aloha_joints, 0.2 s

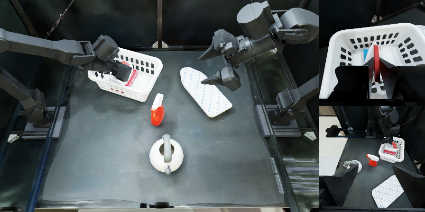R joints -1 69 73 -44 1 -1, 12 -123 302, 4 77 -64, 100 -3 2, 86. L joints 22 81 47 -20 -22 -29, 194 176 116, 55 -36 -75, -52 -85 2, 8. Camera -420 12 777, 54 0 -84, -1 -100 0
[0.382, 1.412, 0.812, -0.343, -0.384, -0.499, 0.09, -0.010, 1.206, 1.281, -0.774, 0.025, -0.015, 1.00]

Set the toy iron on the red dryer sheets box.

[0.382, 1.421, 0.803, -0.329, -0.385, -0.496, 0.00, -0.010, 1.206, 1.281, -0.774, 0.025, -0.015, 1.00]
